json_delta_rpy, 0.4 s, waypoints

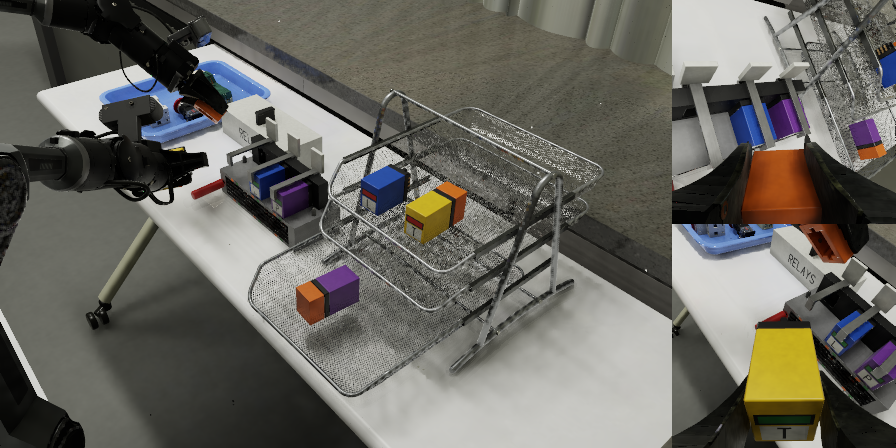R 317 9 173, 60 57 -56, 77 -59 23, 36. L 449 91 201, 48 -62 -61, -29 -78 56, 36. Camera 4 -789 704, 49 63 -61, 79 -61 1

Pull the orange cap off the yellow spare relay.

{"right": {"position": {"x": 18.6, "y": 37.2, "z": -20.4}, "rotation": {"roll": 17.7, "pitch": 1.4, "yaw": -14.9}, "grip": 0.20}, "left": {"position": {"x": 45.3, "y": 6.4, "z": -15.6}, "rotation": {"roll": 8.6, "pitch": -10.9, "yaw": -3.3}, "grip": 0.20}}
